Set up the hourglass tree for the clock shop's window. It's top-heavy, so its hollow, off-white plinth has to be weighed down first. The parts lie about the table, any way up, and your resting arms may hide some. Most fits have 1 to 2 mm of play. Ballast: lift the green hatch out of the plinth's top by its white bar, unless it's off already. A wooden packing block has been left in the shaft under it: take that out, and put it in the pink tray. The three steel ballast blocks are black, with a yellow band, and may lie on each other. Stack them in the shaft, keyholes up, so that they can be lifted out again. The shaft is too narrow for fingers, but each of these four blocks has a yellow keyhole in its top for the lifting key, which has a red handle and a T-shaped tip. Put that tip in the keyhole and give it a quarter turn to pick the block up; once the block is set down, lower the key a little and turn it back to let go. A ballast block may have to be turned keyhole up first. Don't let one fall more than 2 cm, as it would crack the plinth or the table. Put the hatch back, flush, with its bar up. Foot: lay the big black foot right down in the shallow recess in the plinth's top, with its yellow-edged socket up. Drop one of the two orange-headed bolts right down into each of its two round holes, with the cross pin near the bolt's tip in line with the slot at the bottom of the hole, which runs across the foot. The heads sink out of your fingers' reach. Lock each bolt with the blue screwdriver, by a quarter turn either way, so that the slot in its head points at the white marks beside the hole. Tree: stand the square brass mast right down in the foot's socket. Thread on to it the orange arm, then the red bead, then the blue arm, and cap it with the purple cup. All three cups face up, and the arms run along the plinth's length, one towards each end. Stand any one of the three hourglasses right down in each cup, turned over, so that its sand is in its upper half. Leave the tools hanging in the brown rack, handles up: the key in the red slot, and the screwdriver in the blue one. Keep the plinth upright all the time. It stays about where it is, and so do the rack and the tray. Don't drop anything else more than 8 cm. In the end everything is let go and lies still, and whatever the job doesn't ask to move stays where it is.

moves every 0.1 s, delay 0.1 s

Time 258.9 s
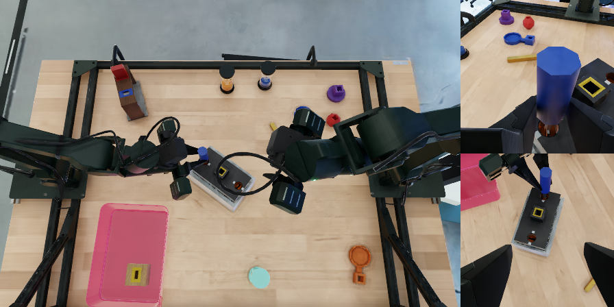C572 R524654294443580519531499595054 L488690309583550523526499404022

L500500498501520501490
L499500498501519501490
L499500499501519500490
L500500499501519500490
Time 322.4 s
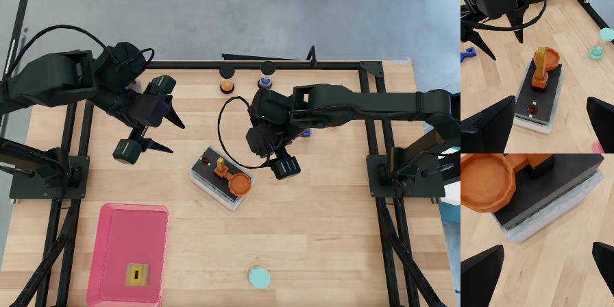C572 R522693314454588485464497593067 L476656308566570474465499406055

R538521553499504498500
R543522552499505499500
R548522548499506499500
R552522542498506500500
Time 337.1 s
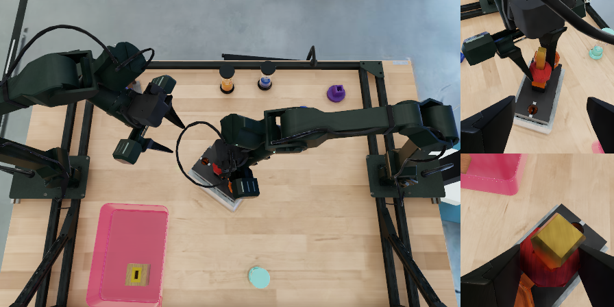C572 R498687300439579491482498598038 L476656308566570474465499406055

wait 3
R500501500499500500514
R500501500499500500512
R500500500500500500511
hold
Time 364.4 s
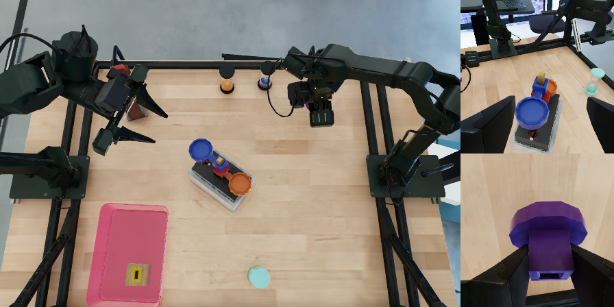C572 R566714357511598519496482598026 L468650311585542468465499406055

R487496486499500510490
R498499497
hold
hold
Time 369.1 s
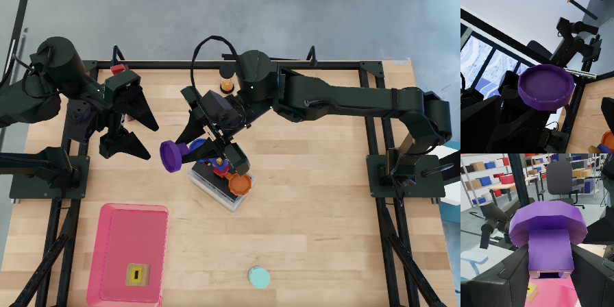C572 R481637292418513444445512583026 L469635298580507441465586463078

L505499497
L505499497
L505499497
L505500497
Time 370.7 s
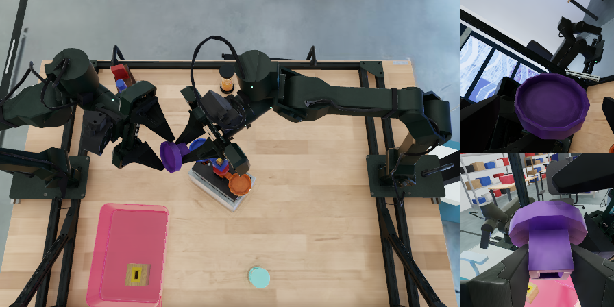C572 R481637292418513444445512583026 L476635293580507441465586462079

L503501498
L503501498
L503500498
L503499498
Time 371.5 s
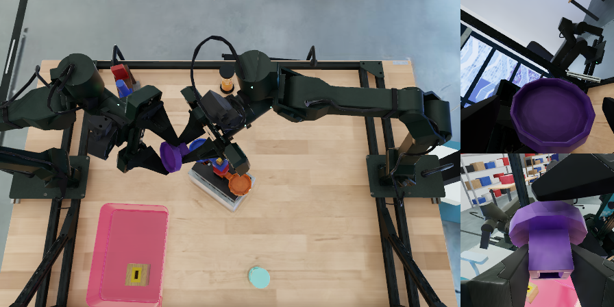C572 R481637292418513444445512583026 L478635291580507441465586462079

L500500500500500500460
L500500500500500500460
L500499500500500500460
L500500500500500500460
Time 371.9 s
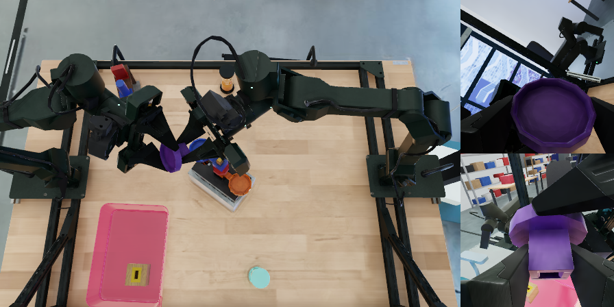C572 R481637292418513444445512583026 L479635291580507441465586462056

L500500500500500500460
L500500500500500500460
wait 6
R500500501500500500514
R500501501500500500512
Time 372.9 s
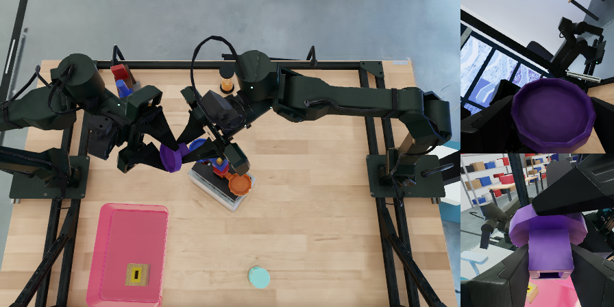C572 R481637292418513444445512583026 L479635291580507441465586462056

R500500500500500500511
hold
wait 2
R503499502
R507500505
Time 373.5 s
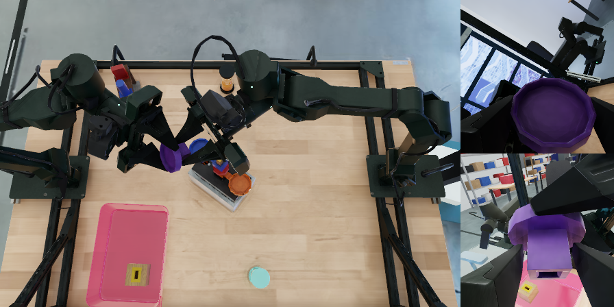C572 R481637292418513444445512583037 L479635291580507441465586462056

R509500506
R509500505
R506499503
R505499503500499500518
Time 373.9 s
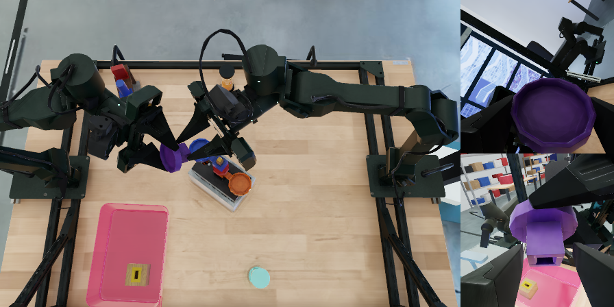C572 R484637294418513445446513583037 L479635291580507441465586462056

R506498503500499500518
R506498503501500500510
R505499502
R505499502
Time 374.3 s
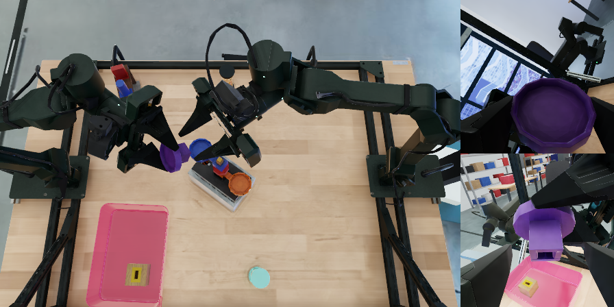C572 R486636295418513444446512583054 L479635291580507441465586462056

R505499503
R503500503
R503500501
R503499501
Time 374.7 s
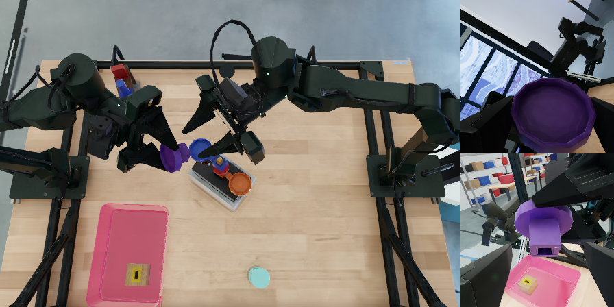C572 R487635297418513445446512583054 L479635291580507441465586462056

R504499502
R504499503
R503500502
R503495501
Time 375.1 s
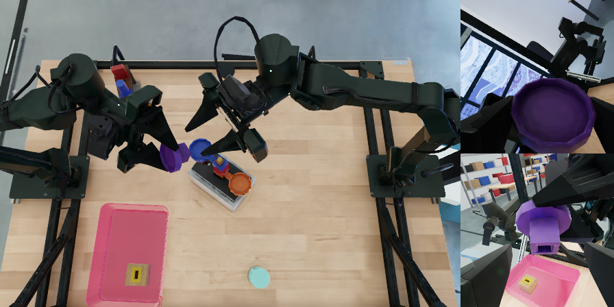C572 R489635298418513445446512583054 L479635291580507441465586462056

R504489501
R503491500
R501497500
hold
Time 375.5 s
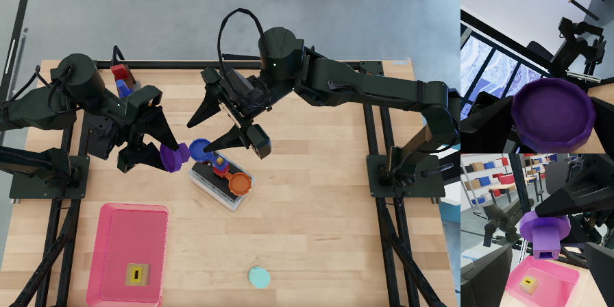C572 R490632298418513445446512583054 L479635291580507441465586462056

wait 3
R501501499
R505505498500504499500
R511509497501508499500
R518514498503512498500
R523519500503515498500
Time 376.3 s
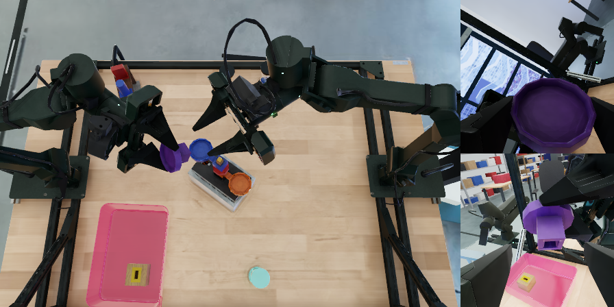C572 R493634297415515450452511587054 L479635291580507441465586462056

R529524501504517498500
R533528504504518498500
R536532507505518498500
R536534509505517498500
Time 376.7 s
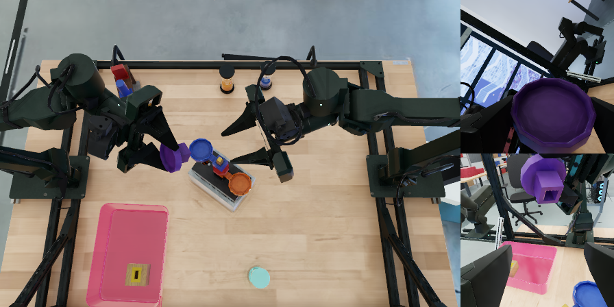C572 R503643298407519469470507595054 L479635291580507441465586462056

R535533510504516499500
R531529511503514499500
R524523510503511499500
R514514507502507499500
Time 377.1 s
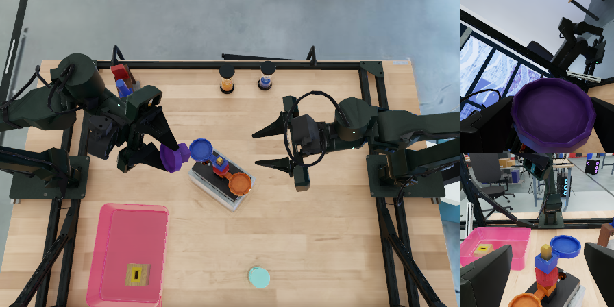C572 R517655302403522492492501600054 L479635291580507441465586462056

R506506503
hold
hold
hold
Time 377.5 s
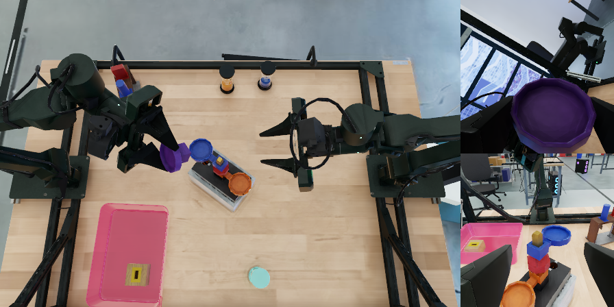C572 R520659303403523498498499600054 L479635291580507441465586462056

hold
L503502502498500503490
L511508505492498511490
L520516508485496520490
L528525511479494529490
L532531514475492534490
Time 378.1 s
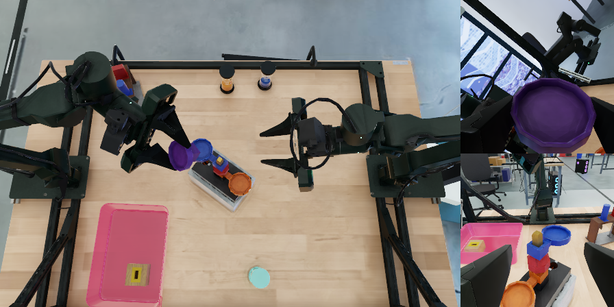C572 R520659303403523498498499600054 L484639293581514443452571449056

L532534514473490536490
L529536513474489535490
L524534511478489531490
L518528509483491525490
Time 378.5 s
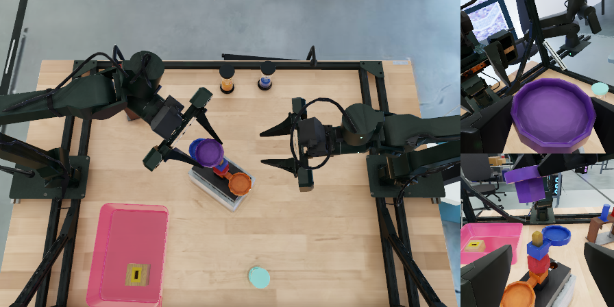C572 R520659303403523498498499600054 L495652298578533446439521424056

L511518506489494516490
L504507502495497506490
hold
hold
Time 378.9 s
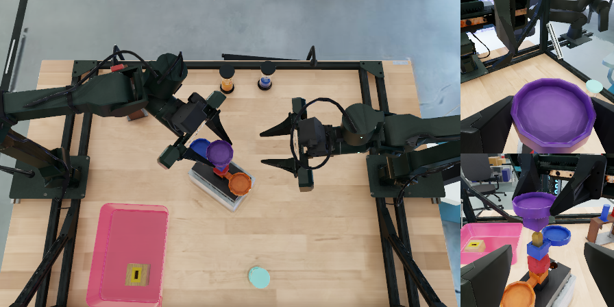C572 R520659303403523498498499600054 L499658300575540447443499418056

hold
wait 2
L500503500
L499505500
L499507501
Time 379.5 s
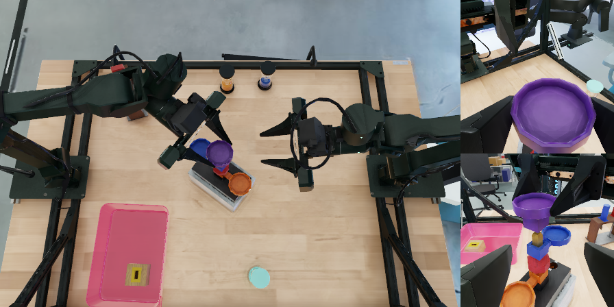C572 R520659303403523498498499600054 L499659300575540448443499418056

L499506501500501499490
L500505501
L500504500
L500503500
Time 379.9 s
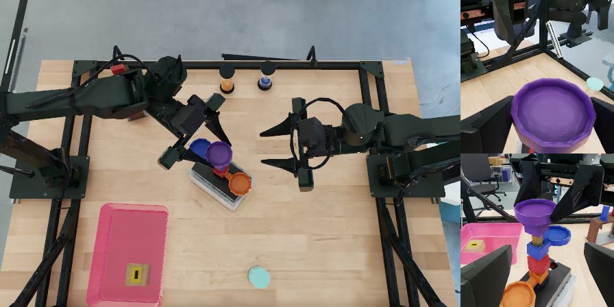C572 R520659303403523498498499600054 L499661300575539447443499418056

L500503500
L500503500
L500503500
L500503500
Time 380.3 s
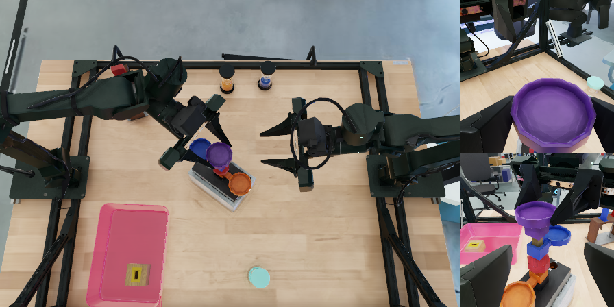C572 R520659303403523498498499600054 L499662300575539447443499418056

L500504500
L500504500
L500505500
L500504500
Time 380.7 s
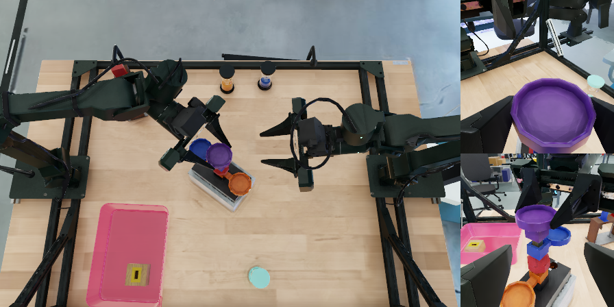C572 R520659303403523498498499600054 L499663300575539447443499418056

L501503500
L501504500
L500505501
L500504501
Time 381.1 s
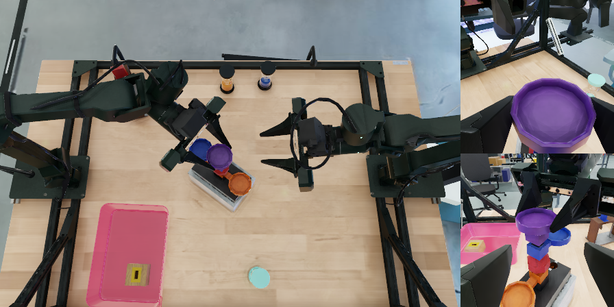C572 R520659303403523498498499600054 L499665300575539447443499418056

L500504500
L500503500
L500504500
L500503500
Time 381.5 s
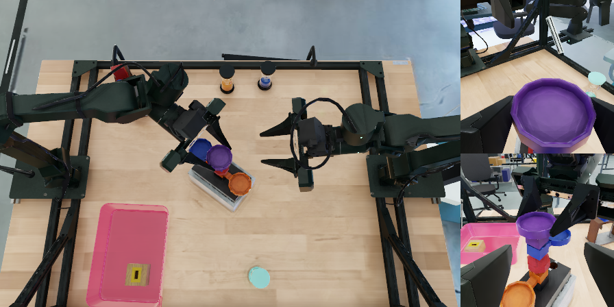C572 R520659303403523498498499600054 L499666300575539447443499418056

L500503500
L500502500
hold
hold
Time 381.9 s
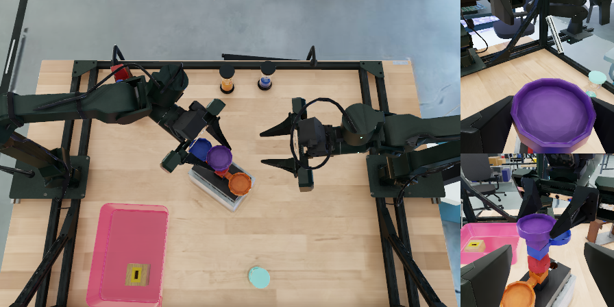C572 R520659303403523498498499600054 L499667300575539447443499418056

hold
hold
L501500500500500500514
L500500500500500500512
L500500500500500500511
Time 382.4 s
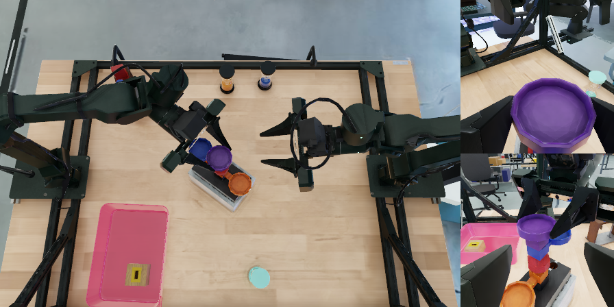C572 R520659303403523498498499600054 L499667300575539447443499418061

hold
hold
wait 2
L497499503
L493497505
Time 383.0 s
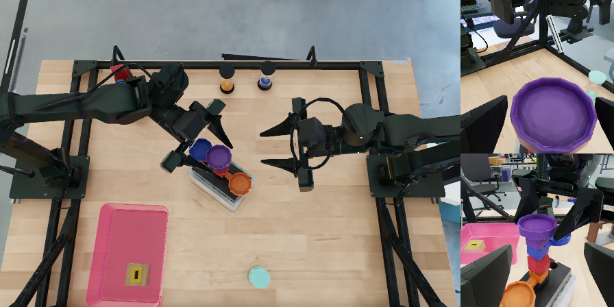C572 R520659303403523498498499600054 L499667301575539447443499418067

L492496505
L492497505
L495497503
L495497503
